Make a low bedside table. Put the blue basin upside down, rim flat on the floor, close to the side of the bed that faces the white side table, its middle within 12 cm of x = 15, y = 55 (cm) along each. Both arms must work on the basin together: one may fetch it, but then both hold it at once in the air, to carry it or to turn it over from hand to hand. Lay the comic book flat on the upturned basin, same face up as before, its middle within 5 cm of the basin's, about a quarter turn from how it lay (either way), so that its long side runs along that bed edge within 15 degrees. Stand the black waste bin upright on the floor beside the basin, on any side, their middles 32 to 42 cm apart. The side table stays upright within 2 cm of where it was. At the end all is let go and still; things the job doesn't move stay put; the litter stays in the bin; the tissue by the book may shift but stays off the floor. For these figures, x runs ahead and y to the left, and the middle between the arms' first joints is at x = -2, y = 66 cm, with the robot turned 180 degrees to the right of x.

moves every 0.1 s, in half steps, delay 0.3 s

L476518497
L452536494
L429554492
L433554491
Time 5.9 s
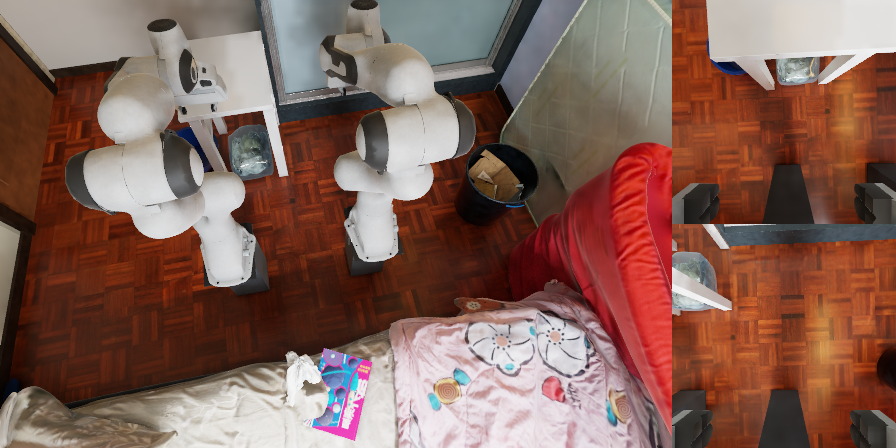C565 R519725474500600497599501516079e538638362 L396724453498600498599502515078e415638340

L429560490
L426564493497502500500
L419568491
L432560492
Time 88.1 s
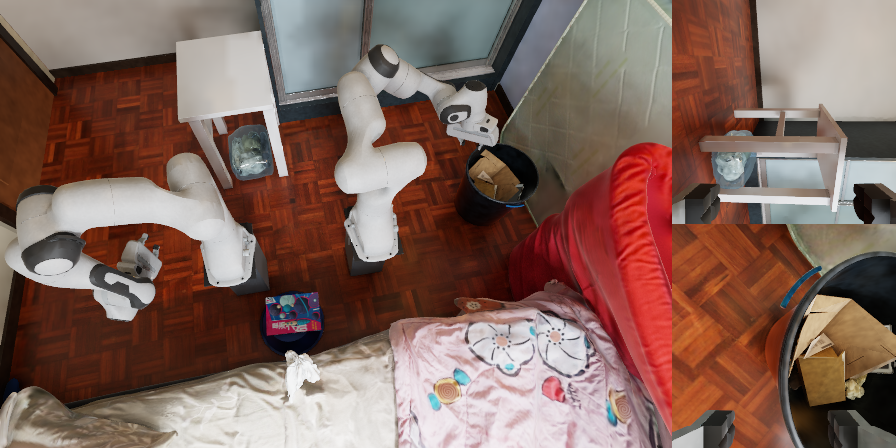C565 R641814487523596482579471446053e527712476 L333814382513505599501400505077e338693338

R526564507
R523552510
R520550510e548518495
R517544508e545510495
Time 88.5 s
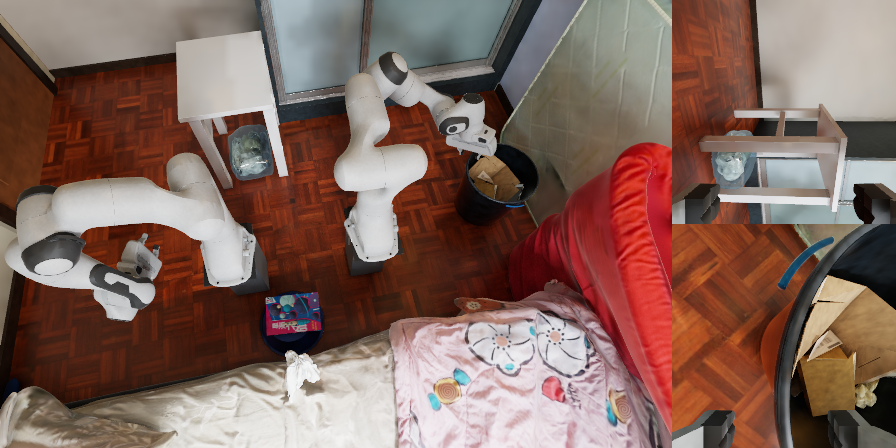C565 R644826484524595482579470446053e534718476 L333814382513505599501400505077e338693338

R515538508
R513526509503502500489
R511516512503502500489
R509512514503502500495
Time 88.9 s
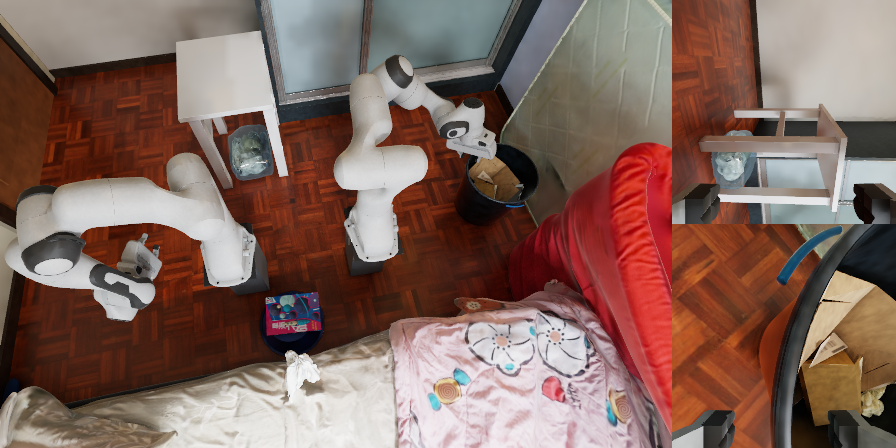C565 R645831484524595482579470447053e537719475 L333814382513505599501400505077e338693338

R506514511501502501507
R506514511
R506514508
R506510505
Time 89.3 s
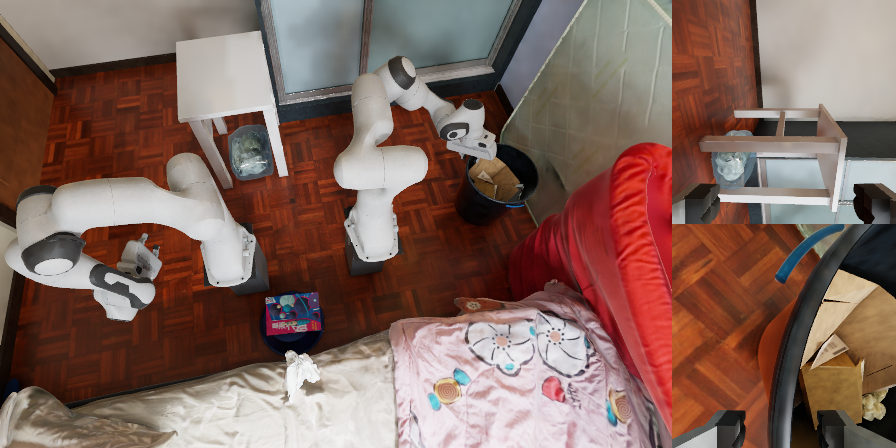C565 R646832484525595482579470447041e539720475 L333814382513505599501400505077e338693338

R504508501503502500460
R503504500501502499460
R501502499500502500474
R499500499499500499488
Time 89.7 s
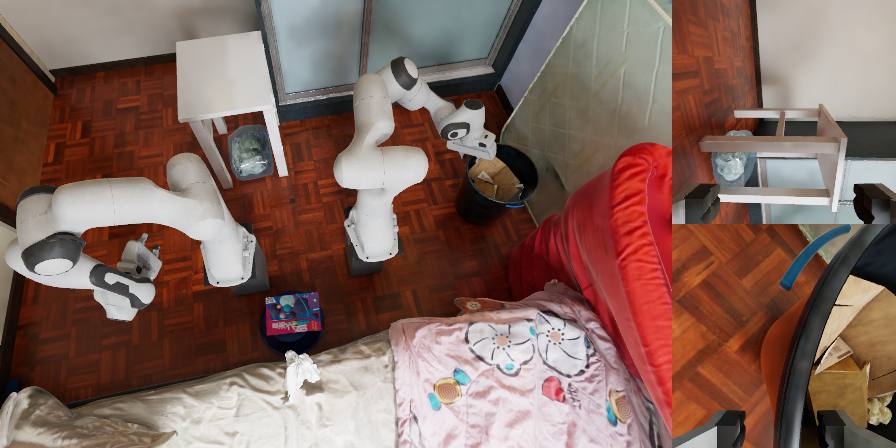C565 R647833485524596483579471446033e541720475 L333814382513505599501400505077e338693338

R499500499499500499488
R499500499499500499488
R485476502
R469452504
R445434507499504499490e446434506
R424418510500506500490e425418505
R404418508500512500490
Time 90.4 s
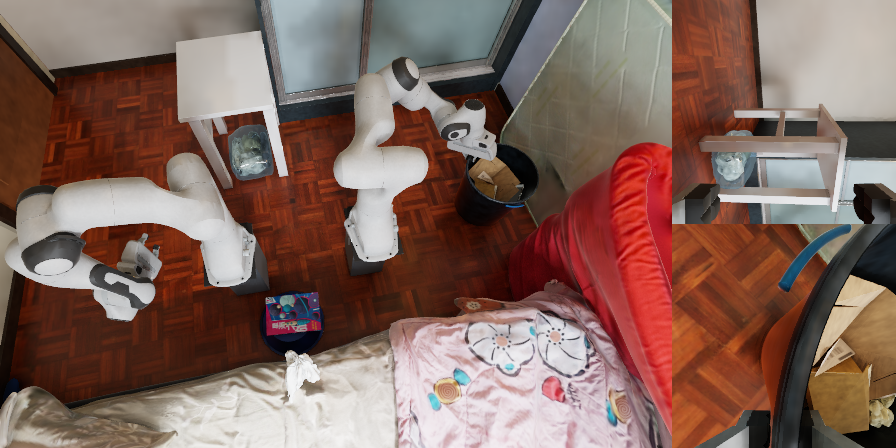C565 R647833486524596483579471446012e541719475 L333814382513505599501400505077e338693338

R394422504501514501490
R394434498500516503490
R392446494497518503490
R392454491497520503490
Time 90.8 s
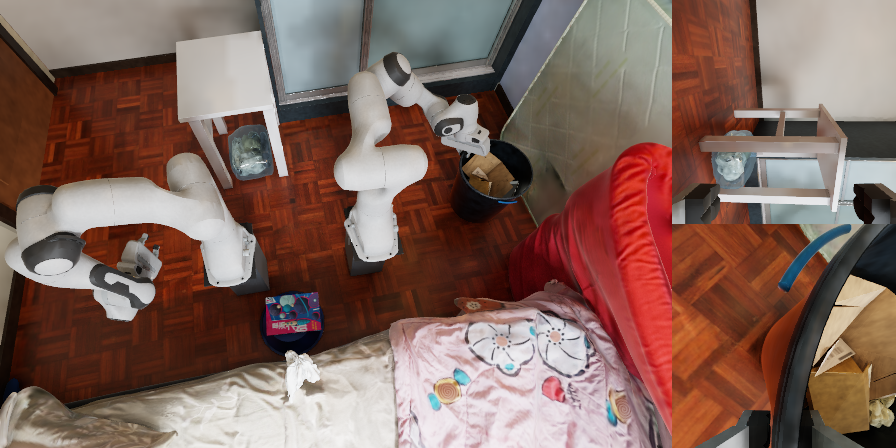C565 R638829489524595483577470443012e533716476 L333814382513505599501400505077e338693338

R393456493499520501490
R419458489500514503490
R417458490500514503490
R413460492500516506490
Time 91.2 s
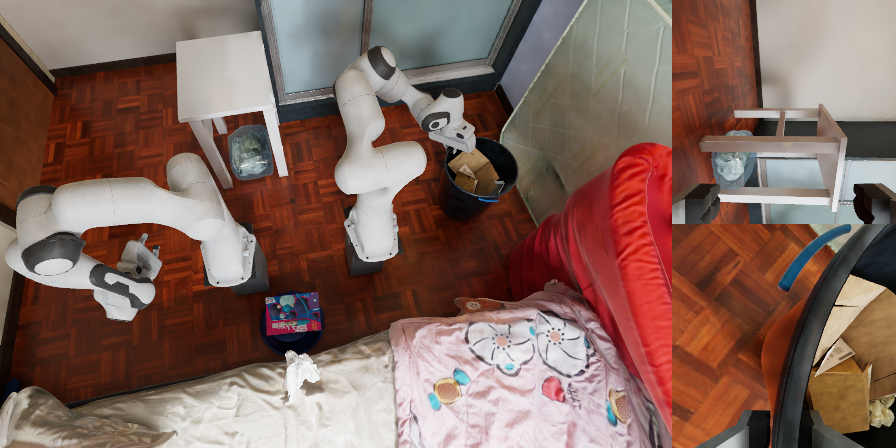C565 R623827492523595480571470436012e521711475 L333814382513505599501400505077e338693338

R402462492500520506490
R416462492500516506490
R410462492499516504490
R406462491499516504490
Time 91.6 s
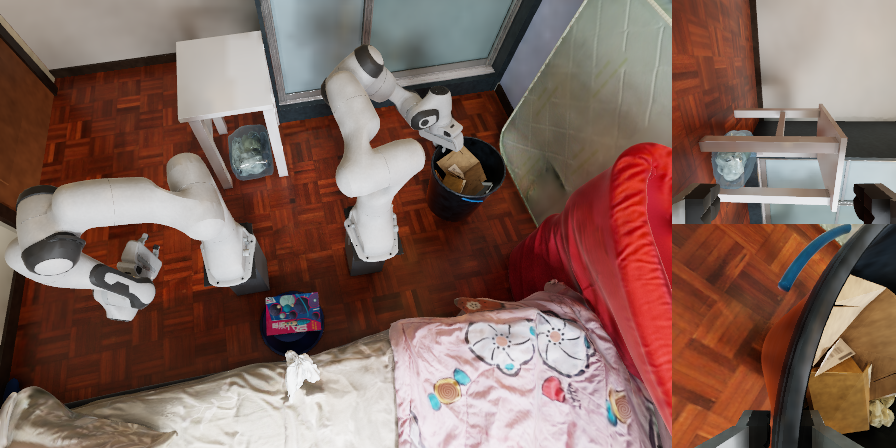C565 R612826493522595479565469431012e512709473 L333814382513505599501400505077e338693338

R398464491499518504490
R416464489499514507490
R410466489499514507490
R406466488499516507490
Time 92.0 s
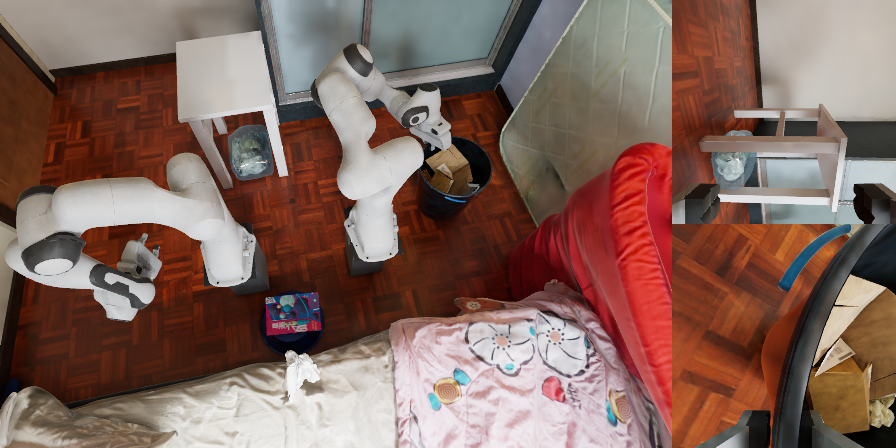C565 R600825495521595477559469425012e504707471 L333814382513505599501400505077e338693338

R399466490499518507490
R414466487499514507490
R410466486497514506490e450450463
R406468485497518506490e450452460
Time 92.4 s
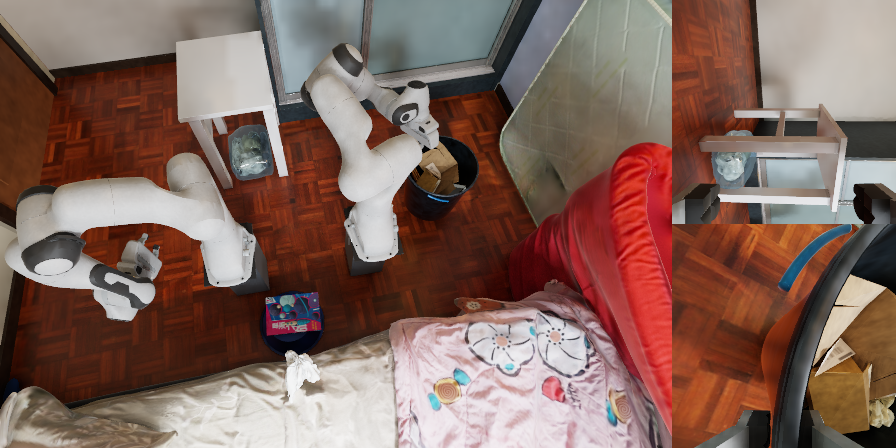C565 R589825497519595476553470421012e497705467 L333814382513505599501400505077e338693338

R397468483497520506490
R417466482497516506490
R413464480497516506490
R410464478497518506490
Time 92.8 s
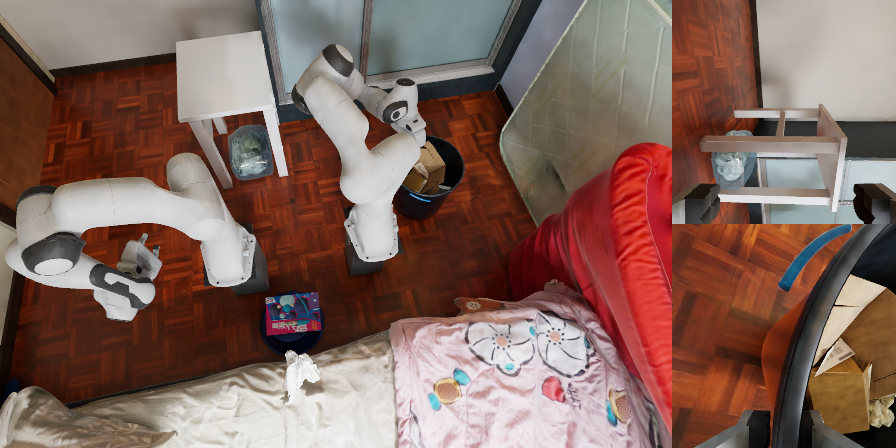C565 R577824498517595475546470416012e490703463 L333814382513505599501400505077e338693338

R401464478498522509490
R418464477498516509490
R414466473498518509490
R409466469498520509490
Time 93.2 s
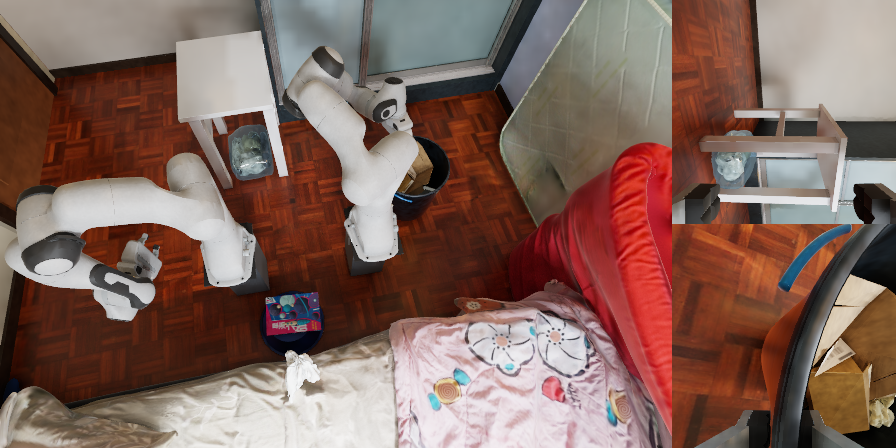C565 R565824499515595474538470412012e484701459 L333814382513505599501400505077e338693338

R398468467498524509490
R415470469498518509490
R410470465496520510490
R407470462496522510490
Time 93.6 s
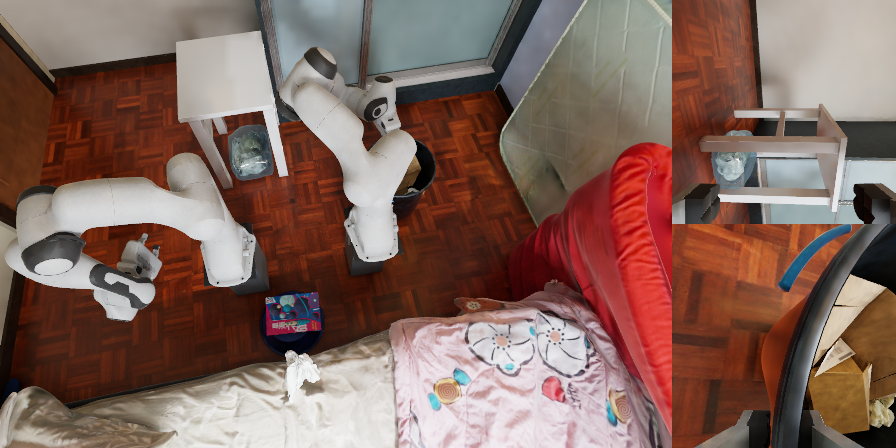C565 R554823499513596474529471409012e479699454 L333814382513505599501400505077e338693338

R397472461496526510490e473446452
R415472463496520510490e478450459
R410472462496522510490
R406472458499526510490
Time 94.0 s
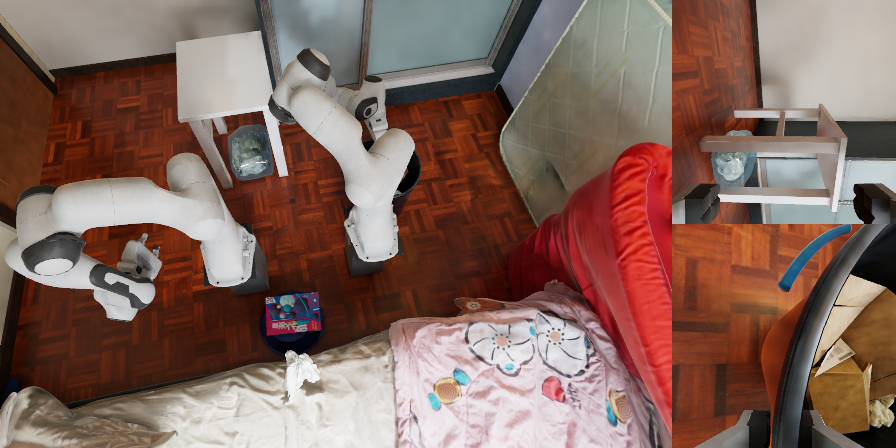C565 R542823498510596473519471406012e475697450 L333814382513505599501400505077e338693338

R396472457499530510490
R412472461499524513490
R407474459501524514490
R404474457501526514490
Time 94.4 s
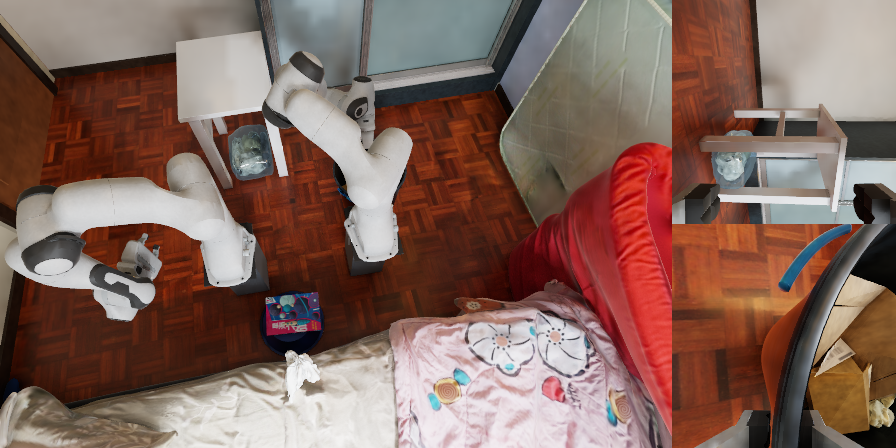C565 R531823497509595471508470405012e471695445 L333814382513505599501400505077e338693338

R396474454501530514490
R413474456499524516490
R411474449499524516490
R409476442498524514490
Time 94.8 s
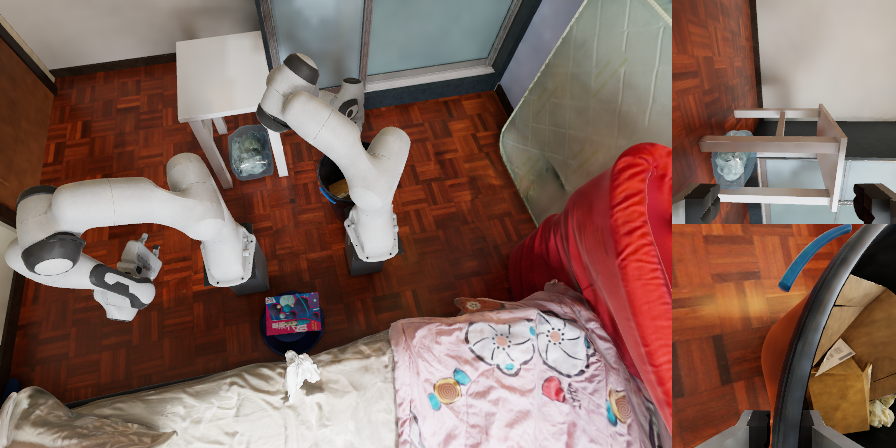C565 R519823495506596471497471404012e468692440 L333814382513505599501400505077e338693338

R405476438498526514490
R401478427498526514490
R401478419501524514490
R409478415501522514490
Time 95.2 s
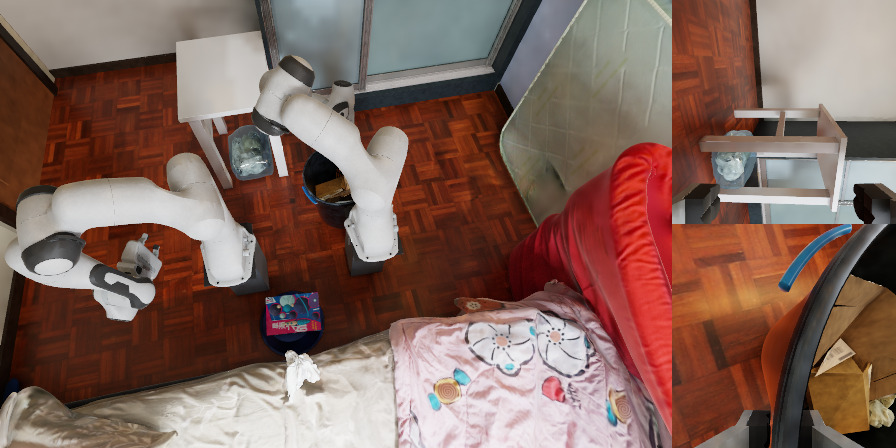C565 R508824491503596471487472405012e465690434 L333814382513505599501400505077e338693338

R420480406499518513490
R428480400499516513490
R434480397499514513490e497444438
R436480394499512513490e498446436
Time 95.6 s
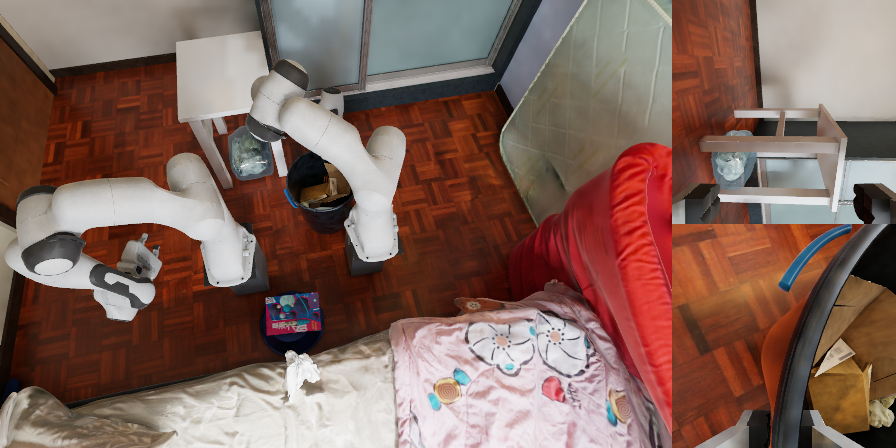C565 R496825483499596472477472407012e462688428 L333814382513505599501400505077e338693338

R439480391501510511490
R442482388499510510490
R456478412499508510490
R459480414498508511490
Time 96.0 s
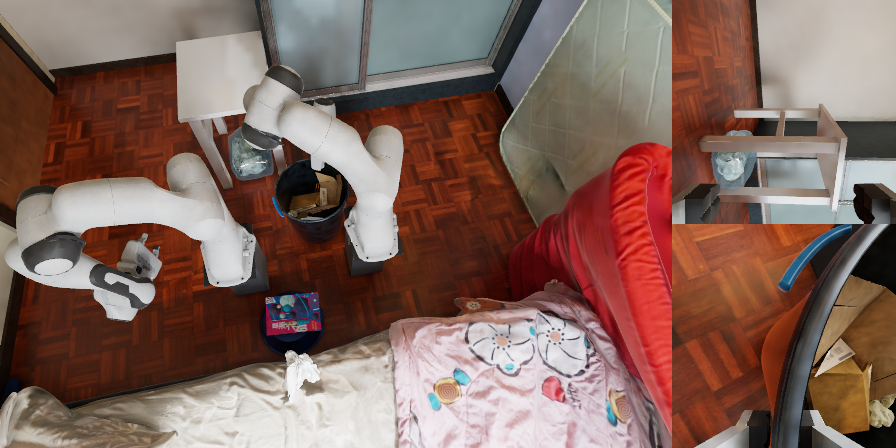C565 R487827472496596472472472408012e460686420 L333814382513505599501400505077e338693338

R462482423499508513490
R463484424499508513490
R471480439499506513490
R474482445499504510490
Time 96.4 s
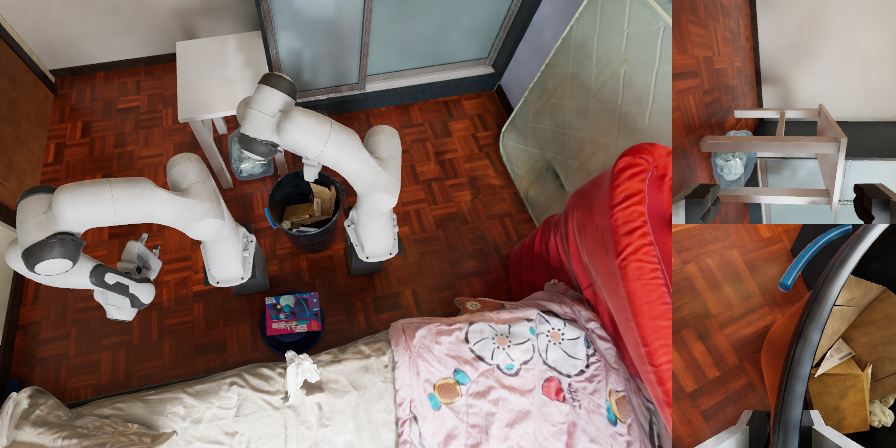C565 R482829461497596472470473409012e458685413 L333814382513505599501400505077e338693338

R478484453499504510490
R479488454499506510490
R481488459498504511490
R485490463499504510490
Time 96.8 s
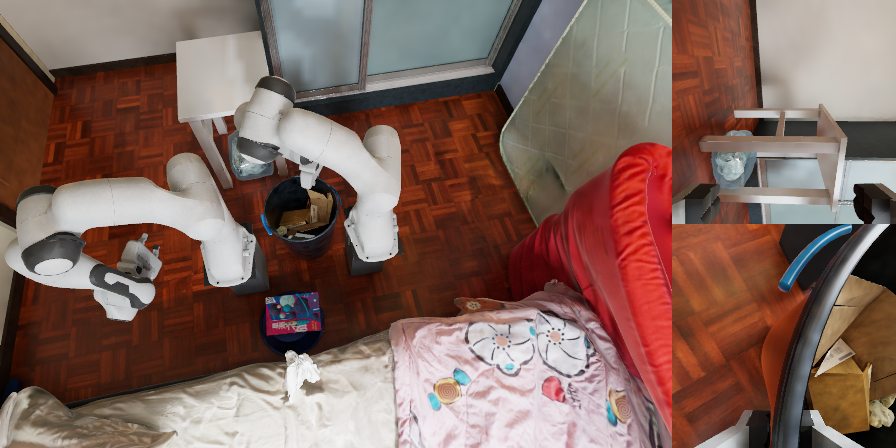C565 R479831454496596473468473409012e457685410 L333814382513505599501400505077e338693338

R488492468499502510490
R491494471500502508490
R493496472500500508490
R494498473500500508490
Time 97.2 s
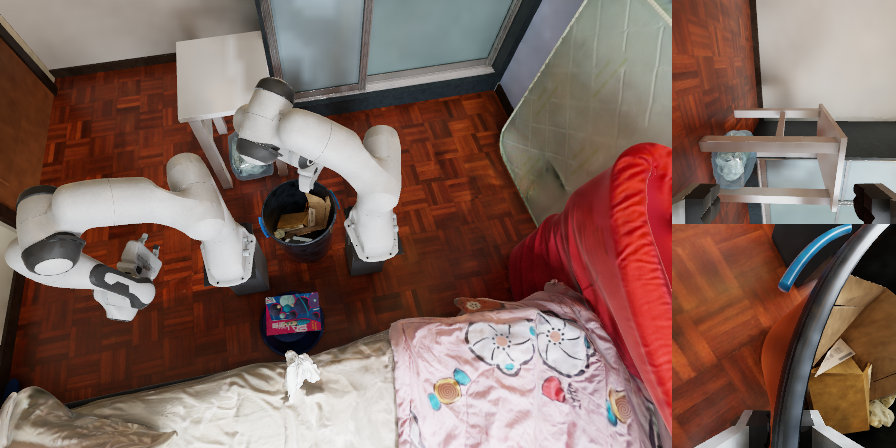C565 R477833451494596472467472410012e457685409 L333814382513505599501400505077e338693338

R494502473500498508490
R493500475500498508490
R495500476499498507490
R496498478499498507490
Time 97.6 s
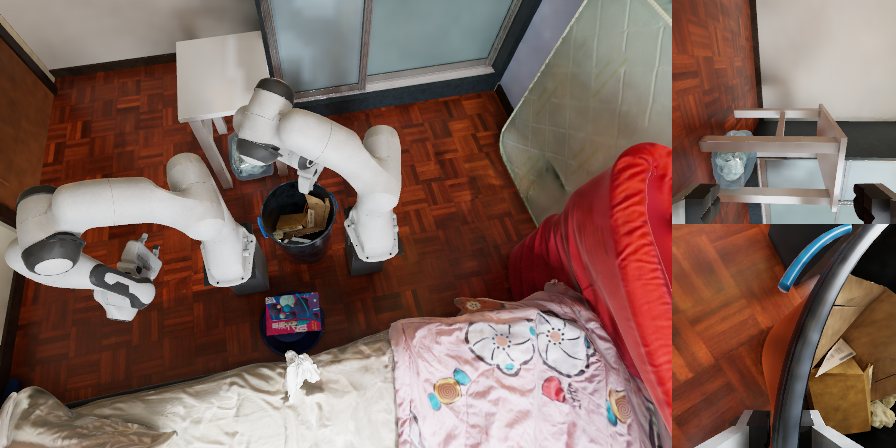C565 R477833450494596473466472410012e457685409 L333814382513505599501400505077e338693338

R495498479499498507490
R495498479499498507490
R495498479499498507490
R496498480499498507490
R495496482497498506490
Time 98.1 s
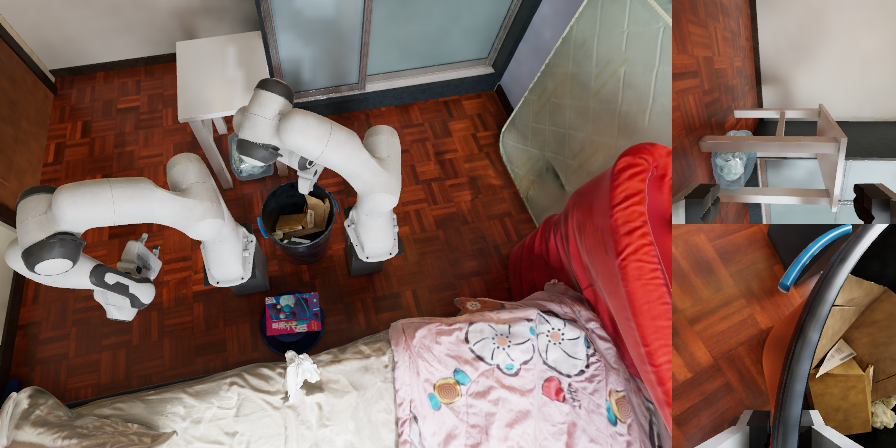C565 R477834450493596473466472410012e457686409 L333814382513505599501400505077e338693338

R495494488
R494494489
R494494492
R494494492
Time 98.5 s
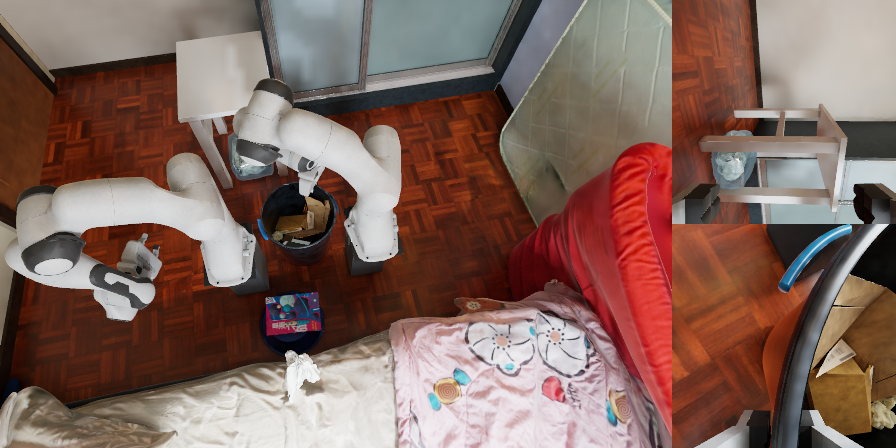C565 R477834448492596473467472410012e457686409 L333814382513505599501400505077e338693338

R494494492
R494494492497500503533
R494494492497500503533
R495494493497500503530
R500492503501500501508
R503492508
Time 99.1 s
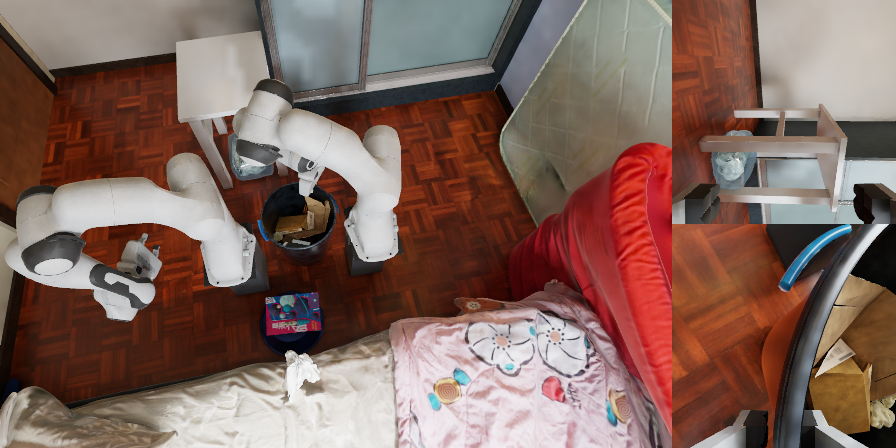C565 R477834447491596472468471410026e457686409 L333814382513505599501400505077e338693338

R502492510
R502492510
R505452521
R510414531
R513380536
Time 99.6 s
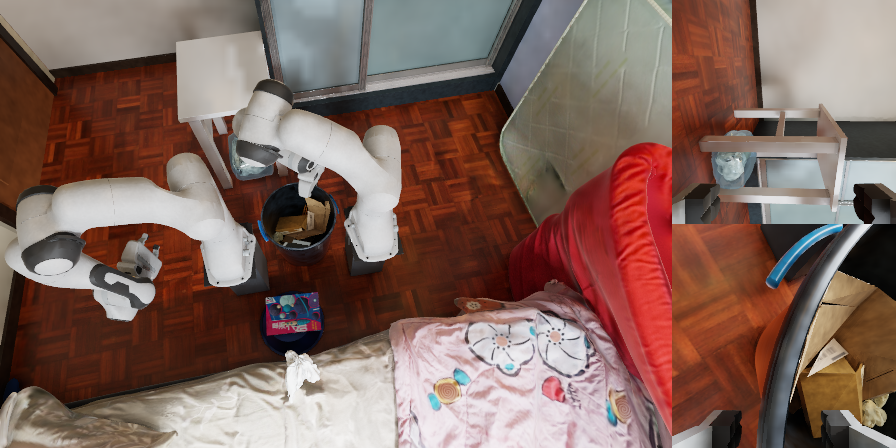C565 R476834446490595471468469410045e457685408 L333814382513505599501400505077e338693338

R513360533
R508366524
R506380514
R506412505
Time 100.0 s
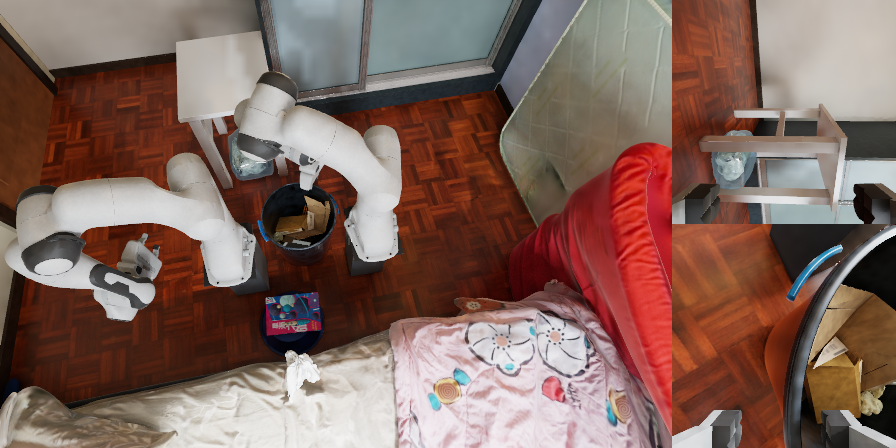C565 R478824452490596474469472409045e460677408 L333814382513505599501400505077e338693338

R506440503497500494500
R506468500498500493500
R504486501500498492500
R504496501501498490500
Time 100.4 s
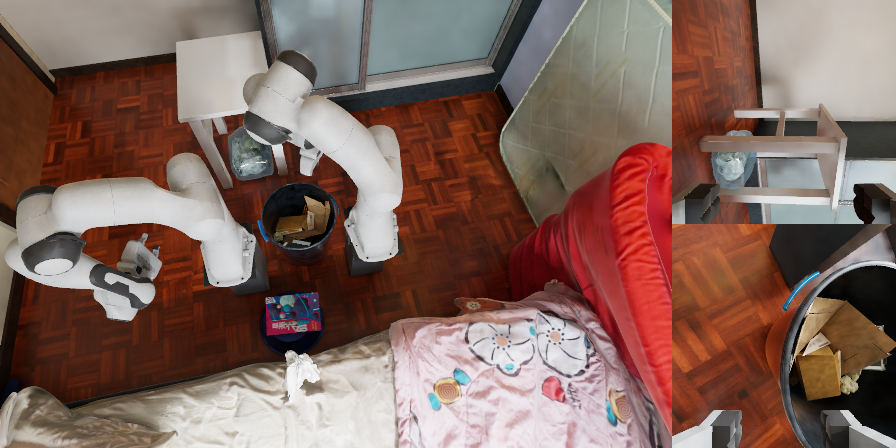C565 R479808455487595473468470410045e470662407 L333814382513505599501400505077e338693338

R504498504499498489500
R503498506501498490500
R503498506500498492500
R502498507500498494500
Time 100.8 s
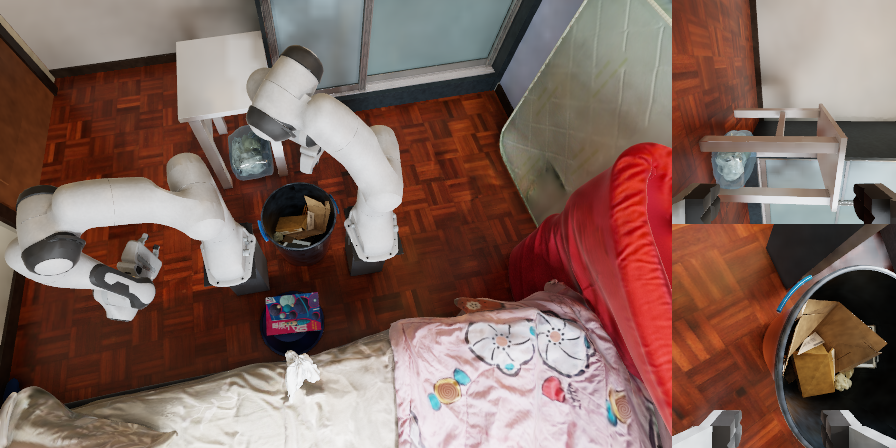C565 R479805455486595473468470410045e472659406 L333814382513505599501400505077e338693338

R499498507
R497500506
R497500506
R496500504
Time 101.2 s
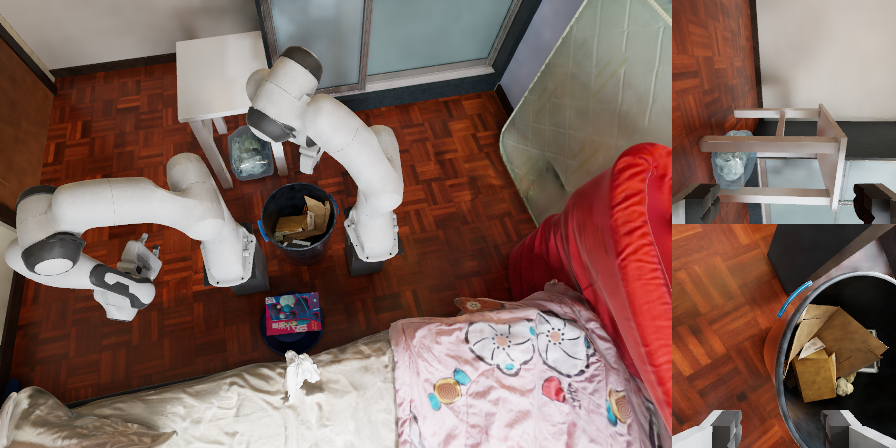C565 R480805455490596472468470410045e472659406 L333814382513505599501400505077e338693338

R497502503
hold
hold
hold
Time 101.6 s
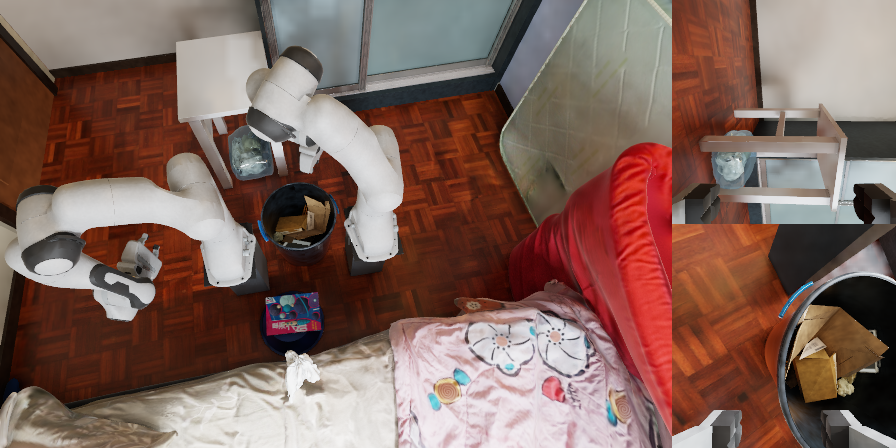C565 R479804455490596472468471410045e472659406 L333814382513505599501400505077e338693338

hold
hold
hold
hold
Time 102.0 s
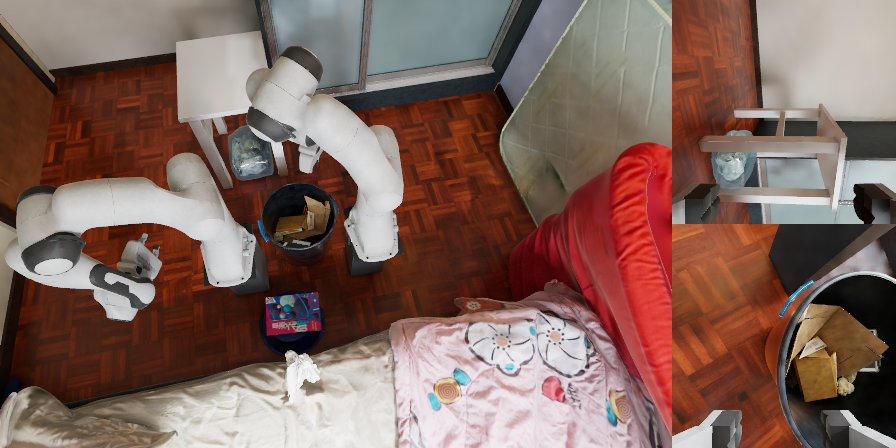C565 R479804455490596472468471410045e472659406 L333814382513505599501400505077e338693338

hold
hold
hold
hold
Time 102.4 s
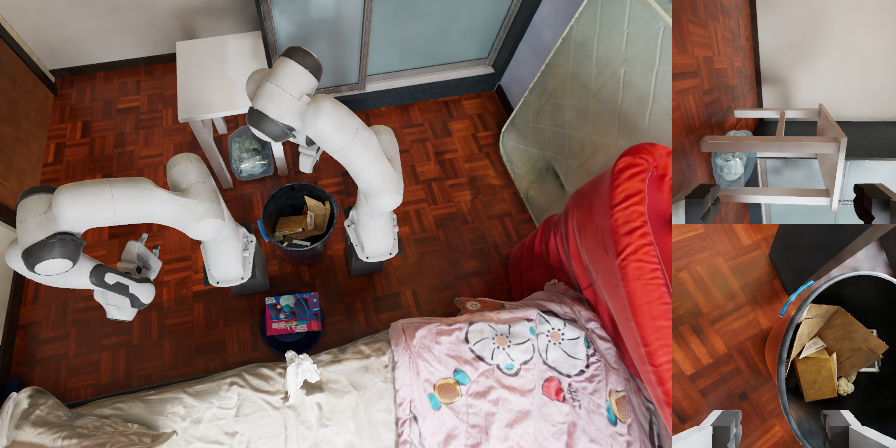C565 R479804455490596472468471410045e472659406 L333814382513505599501400505077e338693338

hold
hold
hold
hold
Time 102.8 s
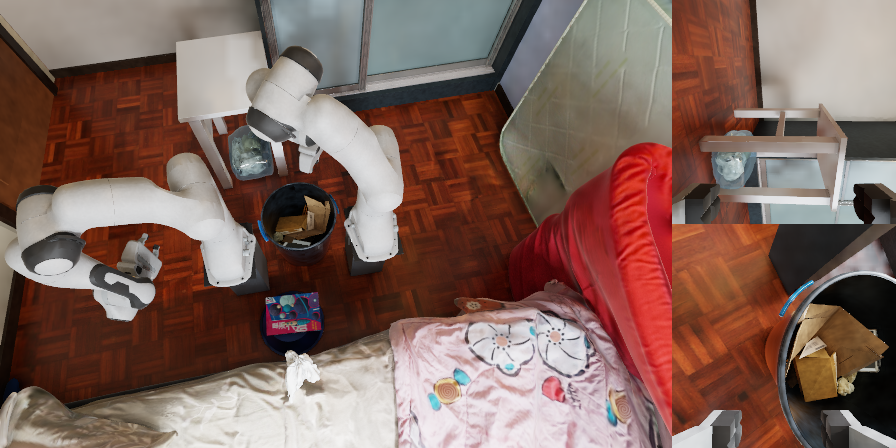C565 R479804455490596472468471410045e472659406 L333814382513505599501400505077e338693338

done
